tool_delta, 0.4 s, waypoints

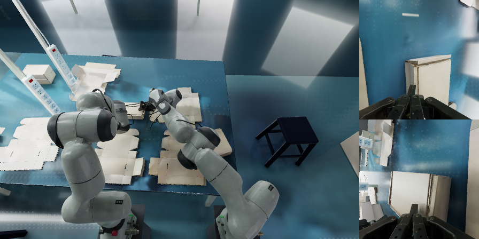R -271 1103 842, -78 61 12, 62 78 9, 0. L -392 1089 776, 9 82 57, 2 -57 82, 0. Camera 1170, 1 83 56, 100 -1 0

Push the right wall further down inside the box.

R504510467500503502500 L556527509509487494501
